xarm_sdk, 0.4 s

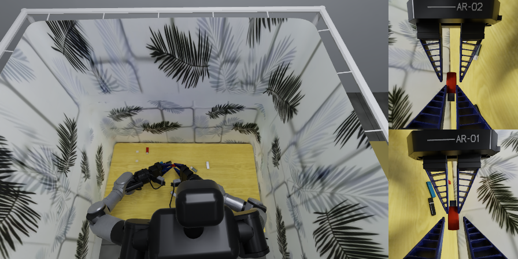R 427 90 119, 65 69 -30, 49 -8 87, 33. L 430 113 118, 38 -87 -30, -49 9 -86, 17. Camera -82 0 1422, 51 -4 -86, -7 -100 0
right.set_servo_cartesian([427.5, 90.0, 118.5, 109.2, -23.3, 128.8])
right.set_gripper_position(268)
left.set_servo_cartesian([430.0, 112.7, 117.7, -109.3, -23.6, -148.6])
left.set_gripper_position(143)

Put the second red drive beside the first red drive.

right.set_servo_cartesian([394.7, 63.6, 110.0, 115.6, -31.3, 121.0])
right.set_gripper_position(287)
left.set_servo_cartesian([441.7, 162.3, 115.2, -107.8, -31.6, -139.1])
left.set_gripper_position(0)
